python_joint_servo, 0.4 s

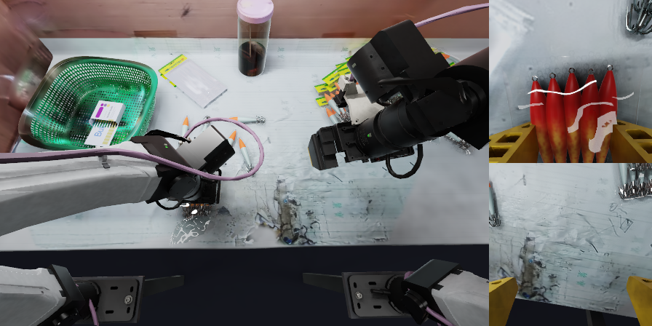R joints 28 78 65 -64 4 17, 246 -190 164, 25 5 -97, 19 -98 -1, 94. L joints -48 99 51 -34 -9 -43, 222 104 16, 20 1 -98, -6 -100 -2, 54. Camera 53 0 550, 41 -1 -91, -2 -100 0
right.servo_j([0.493, 1.359, 1.139, -1.110, 0.069, 0.298])
right.gripper.move(0.094)
left.servo_j([-0.830, 1.732, 0.892, -0.599, -0.152, -0.759])
left.gripper.move(0.054)

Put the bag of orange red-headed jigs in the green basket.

left.servo_j([-0.702, 1.602, 1.014, -0.819, -0.128, -0.630])
left.gripper.move(0.014)
